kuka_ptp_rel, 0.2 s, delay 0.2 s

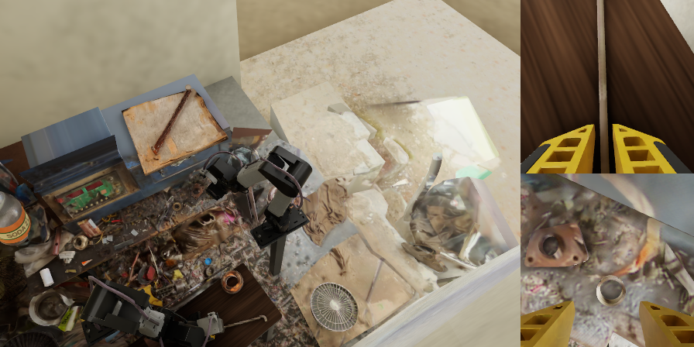R joints 28 80 23 2 5 0, 267 -182 45, 54 20 -82, 43 -90 6, 51. L joints -135 108 20 30 -16 -24, -176 67 -37, -16 -56 -81, -96 29 0, 13. Camera -398 6 1256, 44 -26 -86, -50 -86 0

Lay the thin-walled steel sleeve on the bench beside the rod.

R: PTP_REL {A1 0.05, A2 0.81, A3 -0.33, A4 1.55, A5 -0.01, A6 0.00}
R: GRIP(49.7)
L: PTP_REL {A1 0.12, A2 -5.05, A3 0.28, A4 -5.91, A5 0.08, A6 0.13}
L: GRIP(30.1)
